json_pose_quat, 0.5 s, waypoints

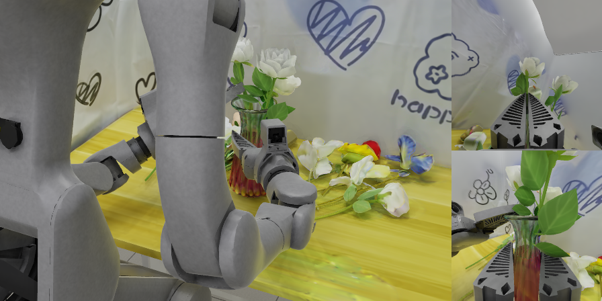R 497 -97 142, 81 57 -9, 58 -82 0, 74. L 516 -54 236, 70 -60 38, -71 -57 41, 2. Camera -601 -542 744, 80 37 -48, 42 -91 0
{"right": {"position": [0.497, -0.097, 0.142], "rotation": [0.205, -0.703, -0.222, -0.643], "gripper": 0.074}, "left": {"position": [0.516, -0.054, 0.236], "rotation": [0.456, 0.552, -0.070, 0.695], "gripper": 0.002}}

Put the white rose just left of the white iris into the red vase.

{"right": {"rotation": [0.206, -0.703, -0.222, -0.643], "gripper": 0.069}, "left": {"position": [0.516, -0.053, 0.237], "rotation": [0.456, 0.551, -0.069, 0.696], "gripper": 0.018}}
